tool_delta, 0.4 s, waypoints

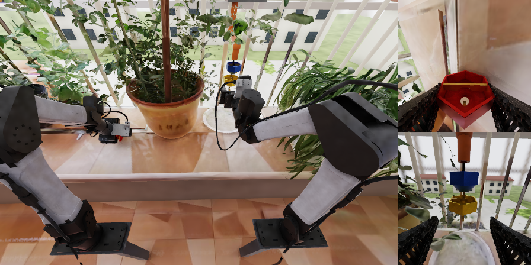R 152 310 565, -2 -10 99, 100 0 2, 87. L -402 525 501, -4 86 51, 3 51 -86, 72. Camera 568, 1 72 70, 100 -1 0

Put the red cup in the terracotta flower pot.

R497499500500499500501 L507516464493501491459
